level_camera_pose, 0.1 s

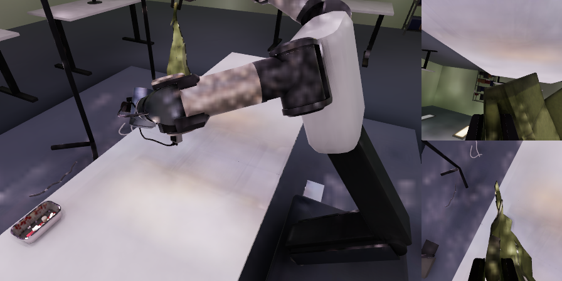R -126 207 1073, -27 88 40, 96 28 2, 12. L -58 555 862, 63 50 59, -74 18 65, 12. Camera 755, 0 61 79, 100 0 0
R468552518473588540596528502012 L486639465563550559426518565012

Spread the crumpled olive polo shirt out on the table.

R468552518473588540596528502009 L483634463561557555427513567008
